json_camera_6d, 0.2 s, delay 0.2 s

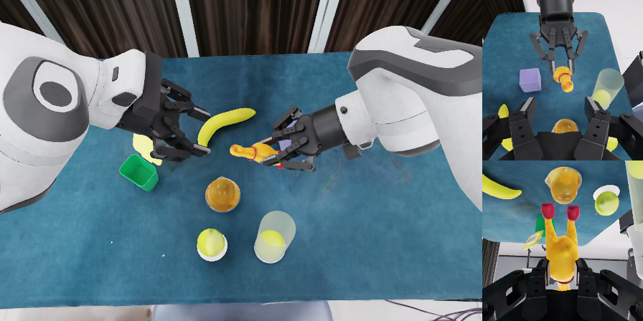R 53 -18 693, -84 32 44, 16 92 -37, 28. L -69 -49 616, 72 25 65, 4 92 -40, 60. Camera 857, -2 -40 -92
{"right": {"position": [0.053, -0.018, 0.693], "rotation": [0.520, 0.243, 0.819, 0.157, 0.915, -0.371], "gripper": 0.028}, "left": {"position": [-0.069, -0.049, 0.616], "rotation": [0.692, -0.314, -0.650, 0.044, 0.917, -0.396], "gripper": 0.060}}

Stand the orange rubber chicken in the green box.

{"right": {"position": [0.043, -0.019, 0.697], "rotation": [0.513, 0.317, 0.798, 0.048, 0.917, -0.396], "gripper": 0.000}, "left": {"position": [-0.069, -0.049, 0.616], "rotation": [0.692, -0.317, -0.649, 0.046, 0.916, -0.398], "gripper": 0.060}}
